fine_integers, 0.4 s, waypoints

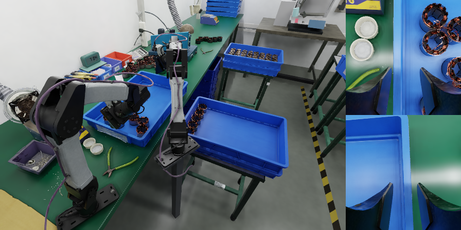R 513 -455 287, 74 34 -58, 40 -91 -2, 38. L 237 -26 275, 73 33 -60, 43 -90 3, 44. Camera -377 124 815, 59 -47 -65, -62 -79 0
51290,-45510,28712,-25715,-5289,-13165,3783,23671,-2578,27474,-25976,-6155,-13034,4446

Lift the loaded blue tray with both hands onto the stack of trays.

51654,-45820,28356,-25060,-5724,-13880,3856,23756,-1855,26860,-25425,-5778,-13376,4372
